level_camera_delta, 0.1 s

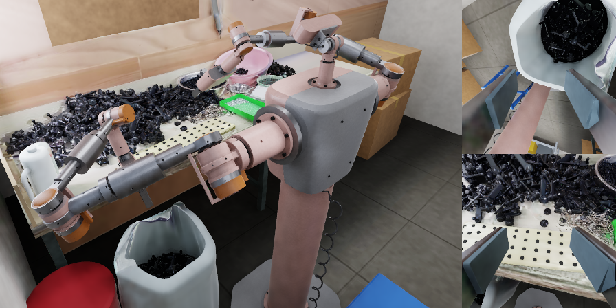R -119 509 1182, -57 70 43, 61 1 79, 59. L -275 721 781, 33 92 -21, -42 34 84, 47. Camera 740, 0 56 83, 100 0 0

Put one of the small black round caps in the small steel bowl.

R472525515496494491501 L501501499499500500499
